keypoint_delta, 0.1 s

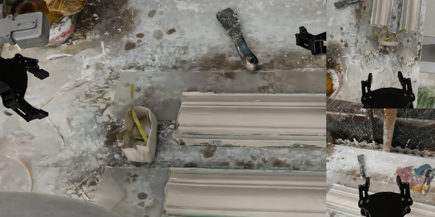R 173 655 449, -12 59 80, 99 -1 16, 71. L -308 663 373, 41 91 4, 9 0 -100, 70. Camera 850, -13 89 44, 99 14 0

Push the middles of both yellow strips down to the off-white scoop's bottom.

done
